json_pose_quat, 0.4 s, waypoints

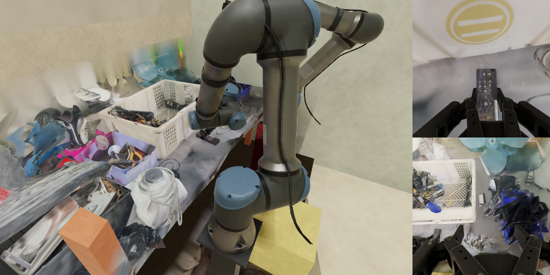R 379 -384 408, 47 0 -88, 0 -100 0, 88. L 325 -76 22, 42 -6 -91, -15 -99 0, 38. Camera -114 703 627, 40 -72 -57, -87 -49 1
{"right": {"position": [0.379, -0.384, 0.408], "rotation": [0.001, 0.971, -0.001, 0.240], "gripper": 0.088}, "left": {"position": [0.325, -0.076, 0.022], "rotation": [0.015, 0.974, -0.073, 0.215], "gripper": 0.038}}

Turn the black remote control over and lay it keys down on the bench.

{"right": {"position": [0.375, -0.366, 0.408], "rotation": [-0.016, 0.964, 0.041, 0.260], "gripper": 0.070}, "left": {"position": [0.314, -0.075, 0.074], "rotation": [0.024, 0.977, -0.059, 0.201], "gripper": 0.000}}
